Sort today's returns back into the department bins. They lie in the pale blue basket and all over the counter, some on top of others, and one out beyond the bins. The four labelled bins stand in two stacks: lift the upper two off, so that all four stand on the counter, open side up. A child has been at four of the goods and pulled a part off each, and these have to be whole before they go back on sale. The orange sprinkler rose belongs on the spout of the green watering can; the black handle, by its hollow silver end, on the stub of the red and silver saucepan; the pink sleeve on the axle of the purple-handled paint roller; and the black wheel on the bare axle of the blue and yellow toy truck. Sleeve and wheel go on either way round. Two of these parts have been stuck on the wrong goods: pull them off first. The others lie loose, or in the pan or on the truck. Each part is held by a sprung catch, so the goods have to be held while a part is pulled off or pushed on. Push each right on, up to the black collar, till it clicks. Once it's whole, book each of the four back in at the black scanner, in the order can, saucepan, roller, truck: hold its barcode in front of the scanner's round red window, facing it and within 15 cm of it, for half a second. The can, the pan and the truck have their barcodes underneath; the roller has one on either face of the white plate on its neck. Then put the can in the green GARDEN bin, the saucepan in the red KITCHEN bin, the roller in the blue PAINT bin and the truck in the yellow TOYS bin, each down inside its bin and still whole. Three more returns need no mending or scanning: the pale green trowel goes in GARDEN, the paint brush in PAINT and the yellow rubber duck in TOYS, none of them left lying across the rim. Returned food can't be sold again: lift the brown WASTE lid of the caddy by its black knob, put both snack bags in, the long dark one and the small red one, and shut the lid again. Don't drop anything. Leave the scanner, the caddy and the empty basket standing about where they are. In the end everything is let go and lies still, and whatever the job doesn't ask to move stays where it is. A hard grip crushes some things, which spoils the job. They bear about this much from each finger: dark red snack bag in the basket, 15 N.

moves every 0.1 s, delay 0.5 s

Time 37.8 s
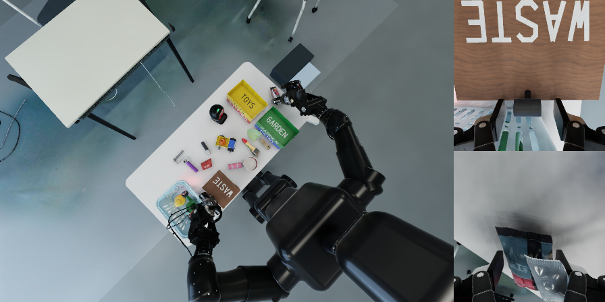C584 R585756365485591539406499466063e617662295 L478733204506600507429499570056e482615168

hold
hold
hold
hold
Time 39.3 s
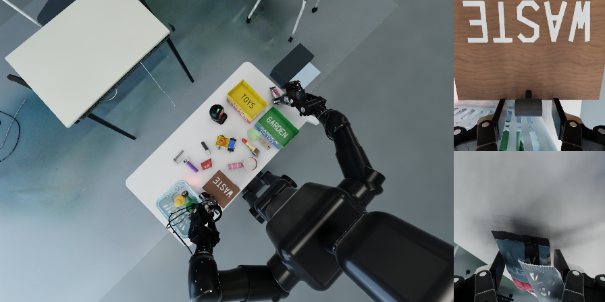C584 R585757365485591539406499466059e616662294 L478732204506600507429500570052e482614169

R499501499500500500495 L500500500500500500495
R499501499500500500495 L500500500500500500495
R499500499499500500495 L500500500500500500495
R499500500499500500495 L500500500500500500495
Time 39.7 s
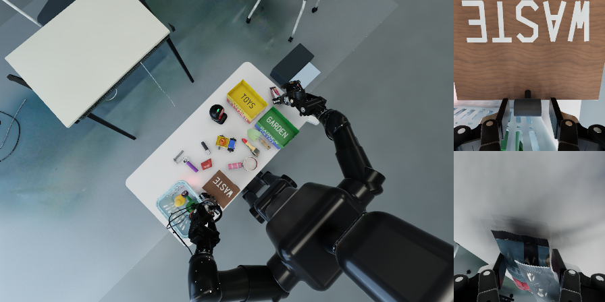C584 R585757366485591539406499466054e616662294 L478733204506600507429500570046e482614169

R499500501500500500495 L500500500500500500495
R500500500500499500495 L500500500500500500495
R501500500500499500495 L500500500500500500495
R501500500500500500495 L500500500500500500495
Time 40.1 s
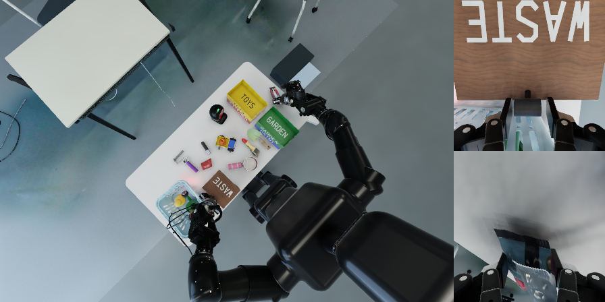C584 R585757365485591539406499466048e616663294 L478733204506600507429500570040e482614169

R501500500500500500507 L500500500500500500495
L500500500500500500495
L500500500500500500495
L500500500500500500495
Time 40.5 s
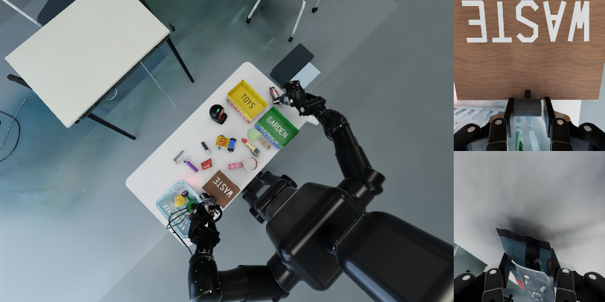C584 R585757365485591538406499465045e616663294 L478733204506600507429500570034e482614169

L500500500500500500495
L500500500500500500495
L500500500500500500507
hold
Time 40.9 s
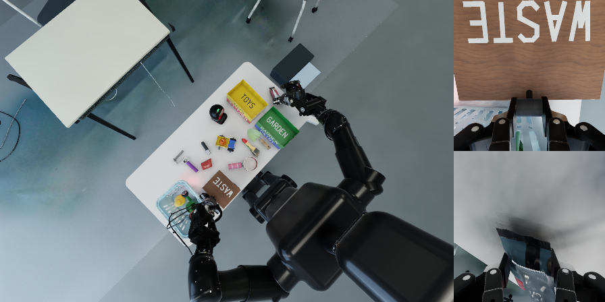C584 R585757365484591538406499465045e616663294 L478732204506600507429500570029e482614169

hold
hold
hold
hold
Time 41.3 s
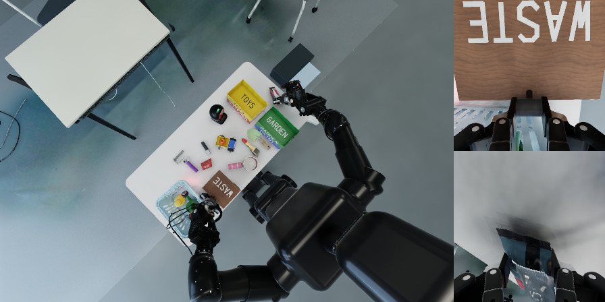C584 R585757365484591538406499465045e616663294 L478732204506600507429500570029e482614169

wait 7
L502485503501500499500
L505470505
L503477505
R500492500 L505477507502500499500
R500483500 L509471510502499498500
R499476503 L513466515503500498500
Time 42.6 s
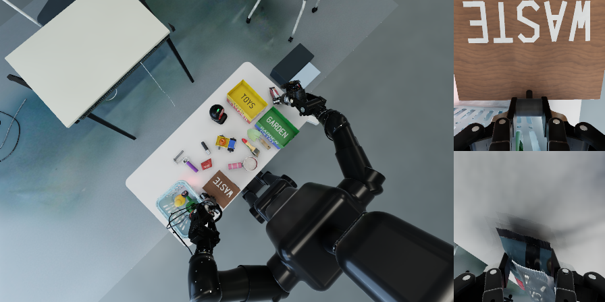C584 R585757365484591538406499465045e616663294 L478732204506600507429500570029e483614169

R499475504 L515468518503500498500
R499476503 L517472521503500498500e515482504
R498476502 L519474522e516483508
R498484503 L521478524502502500500
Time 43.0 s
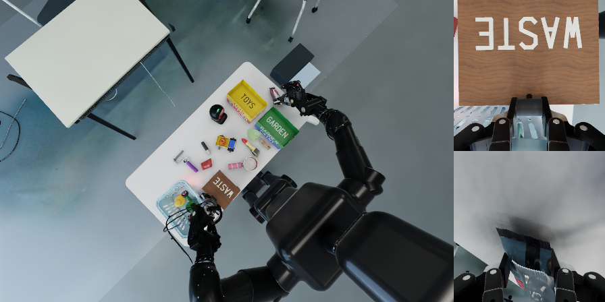C584 R585756364485591538406499465045e617661295 L480722206508599508428500570029e485608166

R498492502 L522482525503501499500
R498497501 L513490515
R498498501 L515493515501501499500
R498498501 L520492522501500499500
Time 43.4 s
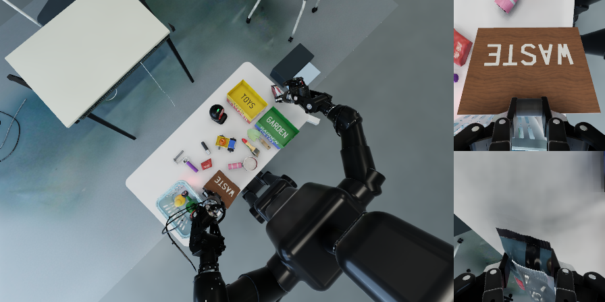C584 R586748365485591538406499465045e622655297 L487710213512599512427501569029e490601164

R497498501 L516495517
R497498501 L515498516501501499500
L520499523502501498500
L515500517
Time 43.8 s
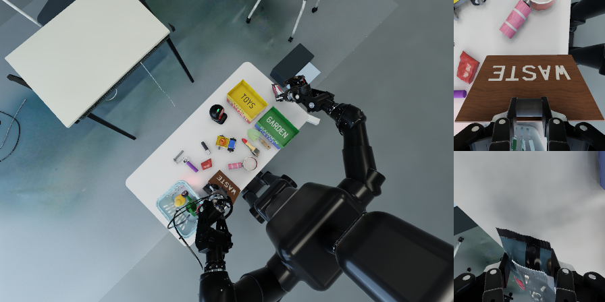C584 R586745365485591538406499465045e624653297 L494704221513598515428500569029e493598167

L515504516501500500500
L521505523502499499500
L517504517
L512506512
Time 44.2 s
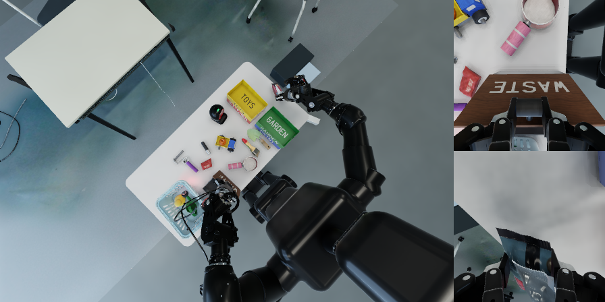C584 R585745366485591538406499465045e624652297 L502701229516597516428500569029e496598172

L513507514501500499500
L509506509501501499519
L503503503500501500519
L500501500500500500514
